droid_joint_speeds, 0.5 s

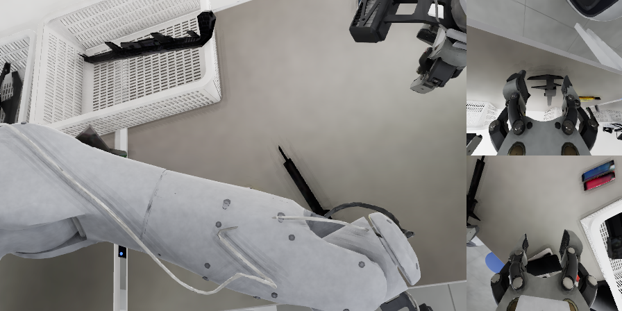R joints -16 -44 14 -75 -24 -43 56, 505 -214 131, 12 39 -91, 95 -31 0, 66. L joints 13 -109 24 -73 40 -43 -69, 251 -119 33, 16 11 -98, -55 84 0, 66. Camera 161 -207 727, 32 38 -87, 12 -93 -36

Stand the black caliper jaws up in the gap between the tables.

[0.00, 0.00, 0.00, 0.00, 0.00, 0.00, 0.00, 0.45, -0.01, 0.02, -0.03, -0.02, -0.03, 0.00, -0.02, 0.80]
